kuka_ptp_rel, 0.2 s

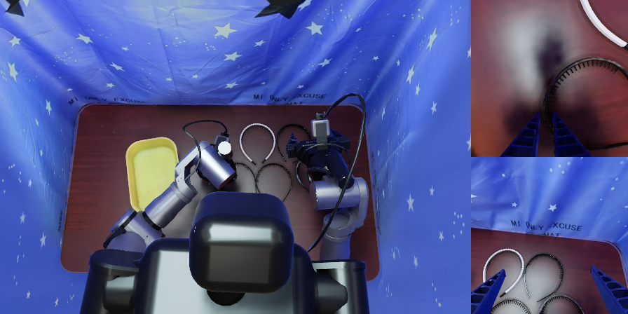R joints -10 -8 -6 -139 -15 86 -94, 440 -219 228, 81 12 -57, 17 -98 3, 103. L joints -34 11 -33 -93 16 97 56, 361 47 24, 20 -5 -98, -20 -98 0, 17. Camera -12 -23 1339, 32 1 -95, 3 -100 0

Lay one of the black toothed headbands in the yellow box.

L: PTP_REL {A1 -2.65, A2 4.07, A3 -4.96, A4 0.66, A5 5.08, A6 -2.56, A7 -5.04}
L: GRIP(16.9)
